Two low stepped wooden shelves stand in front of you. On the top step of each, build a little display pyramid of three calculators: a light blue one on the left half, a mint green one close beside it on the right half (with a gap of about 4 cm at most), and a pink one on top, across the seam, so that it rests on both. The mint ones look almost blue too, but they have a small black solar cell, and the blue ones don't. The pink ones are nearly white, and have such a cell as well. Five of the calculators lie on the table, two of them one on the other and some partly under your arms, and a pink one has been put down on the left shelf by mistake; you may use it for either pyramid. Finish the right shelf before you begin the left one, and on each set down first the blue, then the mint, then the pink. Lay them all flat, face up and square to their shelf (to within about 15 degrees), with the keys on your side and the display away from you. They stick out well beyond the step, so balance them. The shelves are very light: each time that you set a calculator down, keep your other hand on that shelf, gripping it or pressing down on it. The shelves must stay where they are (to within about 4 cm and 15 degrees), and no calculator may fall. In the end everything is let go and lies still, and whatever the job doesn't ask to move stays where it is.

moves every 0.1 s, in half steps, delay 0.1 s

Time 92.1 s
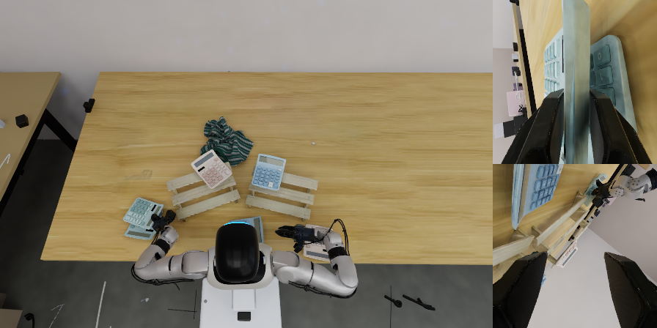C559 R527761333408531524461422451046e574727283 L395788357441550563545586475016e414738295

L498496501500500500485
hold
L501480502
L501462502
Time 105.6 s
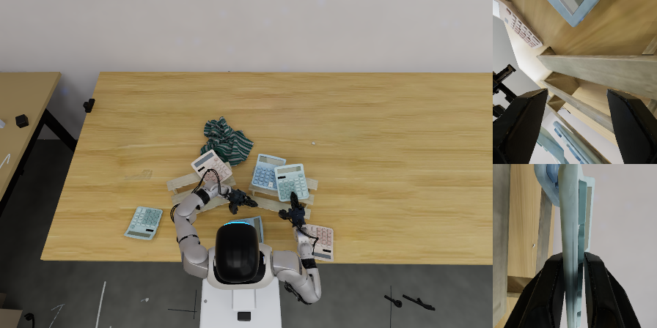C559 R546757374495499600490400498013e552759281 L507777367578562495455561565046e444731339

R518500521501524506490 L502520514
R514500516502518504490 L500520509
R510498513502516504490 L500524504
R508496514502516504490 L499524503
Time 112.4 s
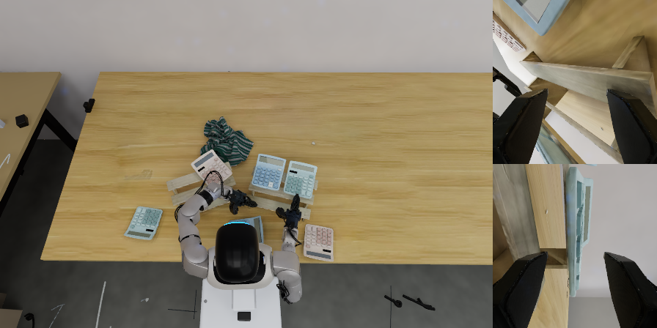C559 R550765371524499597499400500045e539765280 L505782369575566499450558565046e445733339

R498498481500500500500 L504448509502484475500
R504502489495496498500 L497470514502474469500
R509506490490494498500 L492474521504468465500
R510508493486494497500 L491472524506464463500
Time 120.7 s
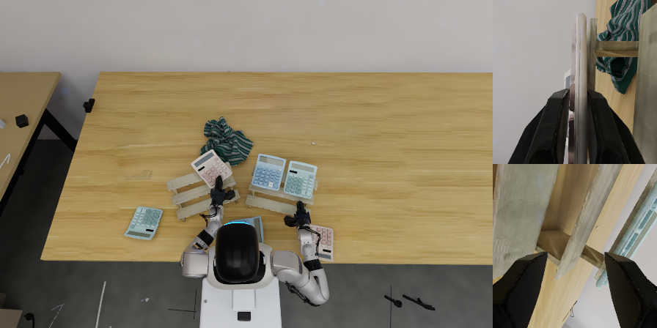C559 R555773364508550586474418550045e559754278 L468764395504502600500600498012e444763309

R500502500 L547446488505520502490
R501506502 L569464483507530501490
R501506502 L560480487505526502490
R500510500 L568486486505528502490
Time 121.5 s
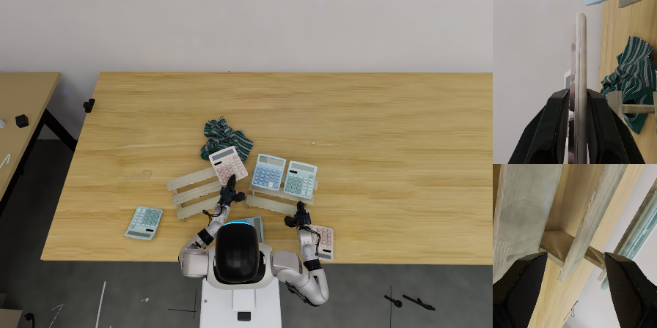C559 R555775364508550586475417550045e558754278 L486756391530499595498600501012e443762312

R496516500 L571490482504528500490
R496516502 L572494480503530501490
R496516502 L576496480503532501490
R496514502 L572496480504530498490
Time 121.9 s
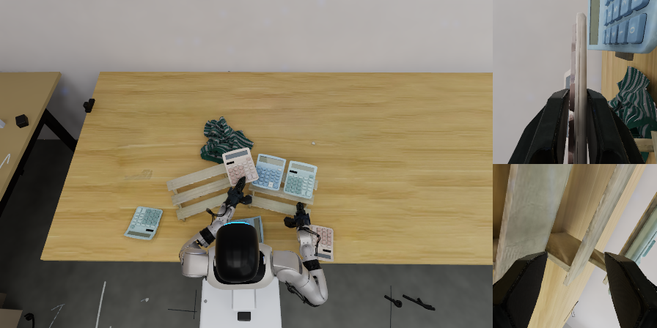C559 R555777364509550586475418551045e558755278 L499754387548498588498600504012e445761315

R496514502 L574498479504530498490
R496514502 L577500475502530499490
R496514502 L571498478503528501490
R495514502 L573500477502528499490
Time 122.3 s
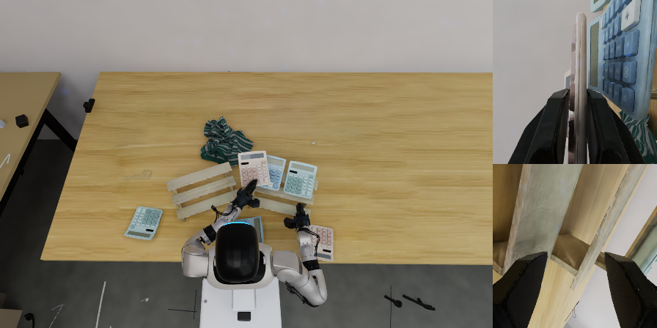C559 R555779364509550586475418551045e557755278 L512754383563497578499600505012e448760318

R495514502 L575502476502530499490
R495514502 L571502478502528499490
R495512502 L563504479502526499490
R495512502 L553502481502520499490
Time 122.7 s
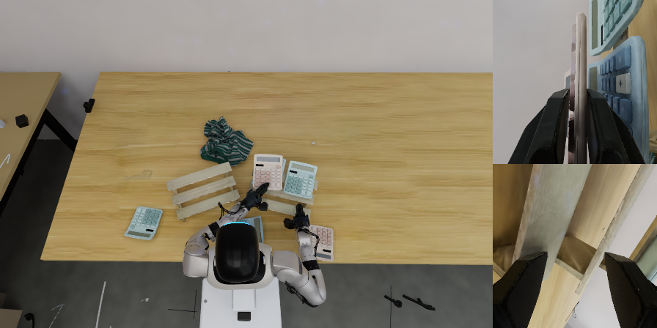C559 R555781364509550586475417550045e557755278 L522755380573496568499600507012e451759321

R496514500 L549502483502518499490
R495516498 L539500485502516499490
R495516498 L533500490502512499490
R494518496 L525498491499510498490
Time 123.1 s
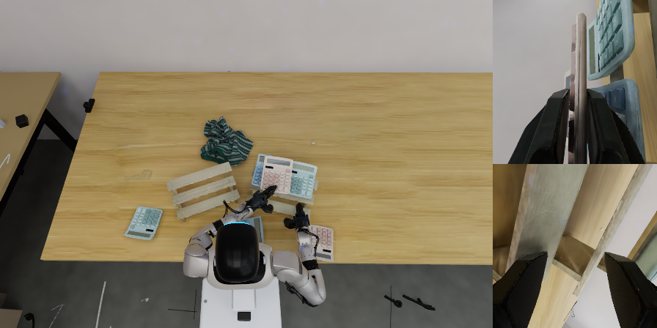C559 R555781365509548588474416548045e556756278 L530756377580497560499600508012e454758323

R494518496 L521496493501508497490
R496518495 L519494494501508497490
R494518496 L519494494501506497490
R496520495 L521494493501508497490
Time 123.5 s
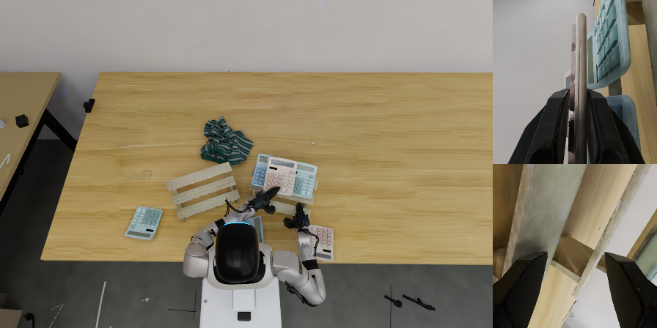C559 R555781365509547588474416547045e556756278 L533757376582497557499600508012e456757324

R495520493495500502500 L519494494501506497490
R495520493495500502500 L514494496
R495520493492500501500 L508494499
R494520492492498501500 L504492500
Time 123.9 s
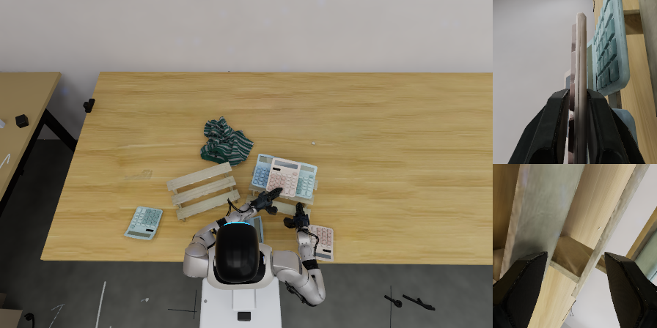C559 R555781365509546589474415546045e556756278 L535757375584497555499600508012e457757325

R497518493492500501500 L504492500
R497518493494500501500 L504490500
R497518493494500501500 L504490500
R497518493492500501500 L502492499
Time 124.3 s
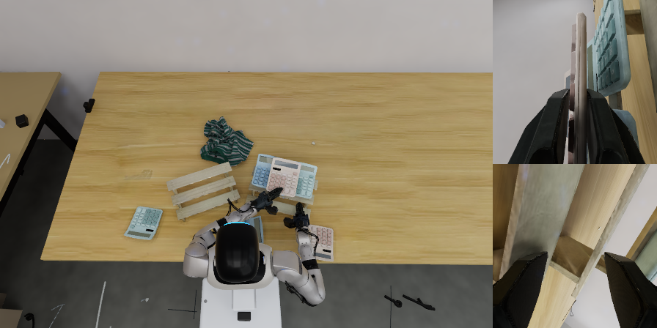C559 R555781366509546589474415546045e556756278 L535757375584496554499600508012e457757325

R497516493492500501500
R497518493492500501500
R499516492492500501500
R497516493494500501500
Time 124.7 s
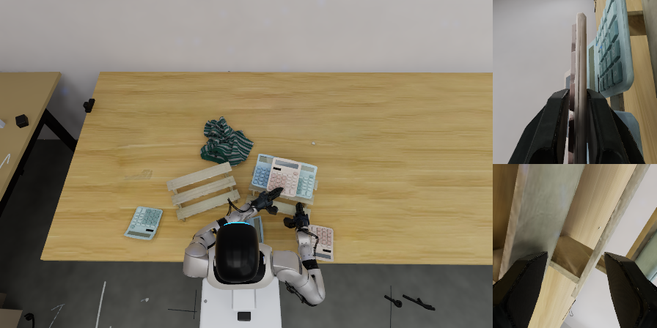C559 R555781366509546588474415546045e556756278 L536756375584495554500600508012e457757325

R497516493494500501500
R497516493494500501500
R497516493493500503500
R497516493493500503500
R497516493493500503500 L501506502
R497518493492500501500 L500512500
R496518491492500501500 L500520500500502500490
R496518491492500501500 L503524497
R497516493494500501500 L503528497
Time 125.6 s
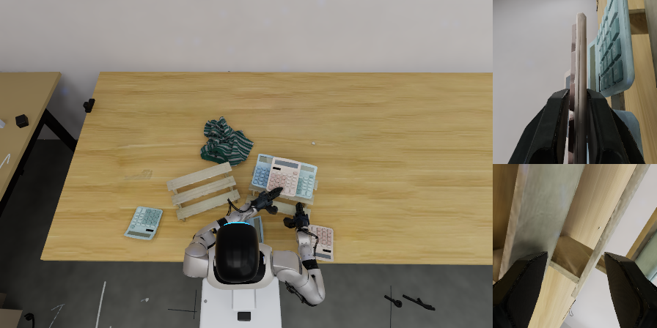C559 R555781366509546588474415546045e556756278 L535757375584495554501600509012e458757325

R497516493494500501500 L503524497499502498490
R497516493493500503500 L503520497
R497516493493500503500 L502520495
R497516493493500503500 L502522495
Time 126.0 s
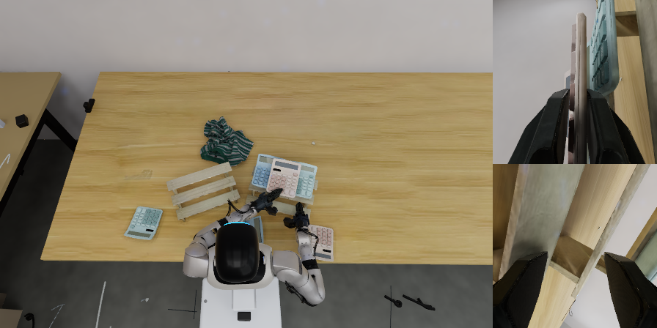C559 R555781366509546588474415546045e556756278 L536760375584493554502600509012e458757325

R497518493492500501500 L502518495
R494518492493500503500 L503514497
R496518491492500501500 L502508495
R497516493494500501500 L502508495
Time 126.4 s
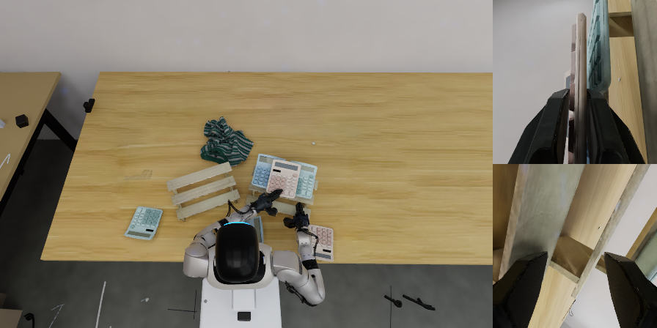C559 R555781366509546588474415546045e556756278 L536761375584493554502600509012e459757324

R497516493492500501500 L502508495
R497516493492500501500 L502506495
R497516493493500503500 L503504497
R497516493495500502500 L501504497
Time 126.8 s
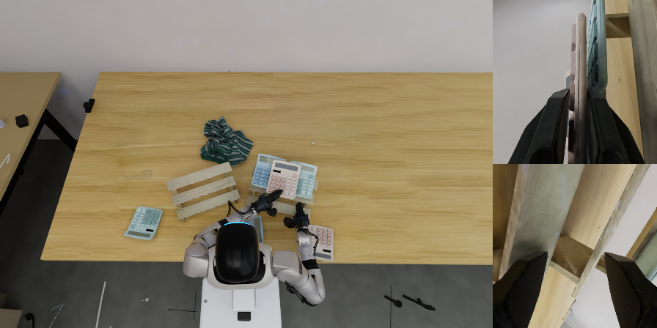C559 R555781366509546588474415547045e556756279 L536762375584494553502600508012e459757324

R497516493495500502500
R496518491494498501500
R496518491492498501500
R496518491492500501500
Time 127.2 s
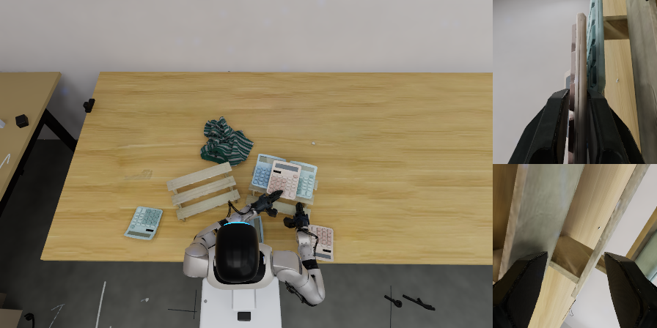C559 R555781366509545589474415546045e556756279 L536762375584494553502600508012e459757324

R497516493492500501500
R497516493492500501500 L500500500502500499535
R497514493494500501500 L500500500502500499536
R497514493494500501500 L501502502501500502528
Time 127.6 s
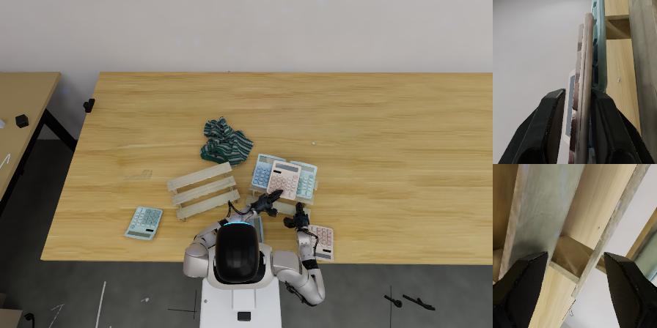C559 R555781366509546588474415546045e556756279 L536762375584493553503600509037e459757324

R497514493494500501500 L500502500499500503509
R497514493495500502500
R499514492495500502500
R497514493495500502500
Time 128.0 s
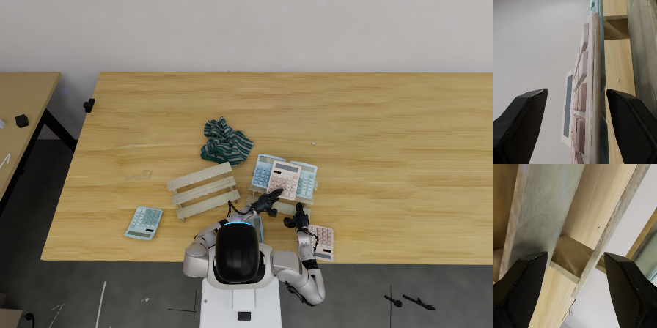C559 R555781366509546588474415546045e556756279 L536762374585494553502600509046e458757324

R497514493495500502500 L491500495
R497514493495500502500 L484502489
R497514493495500502500 L467504479
R497514493495500502500 L454502470
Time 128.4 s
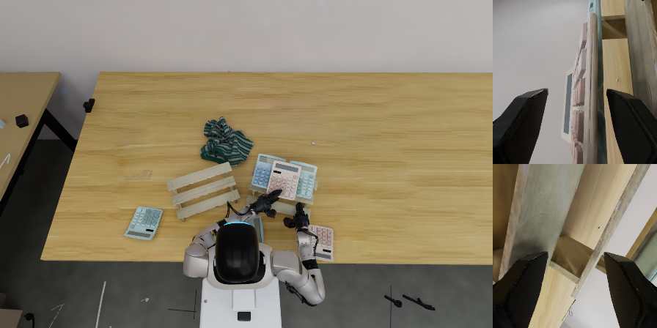C559 R555781366509546589474415546045e556756278 L534762373585494553501600509046e456758323

R497494493495500502500 L445500463
R497476493495500502500 L447496460
R494454492495496502500 L454500464503504497500
R494428496500494500500 L460502467503504497500
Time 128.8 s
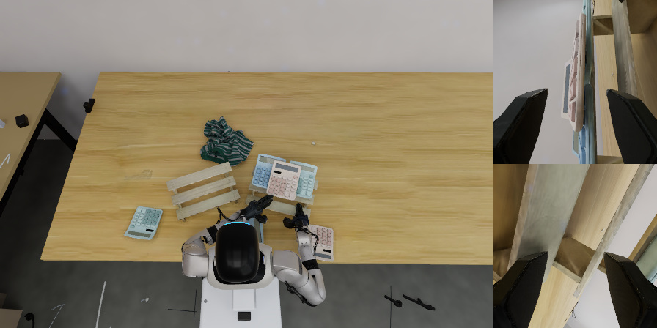C559 R554781363508553585475419553045e557755278 L523764367584495553501600508046e446760317

R486440497507482501500 L458512468505506496500
R475466493510472502500 L454520465505506496500
R467498484508462503500 L451526463507508497500
R462508482508458503500 L451528463507508497500
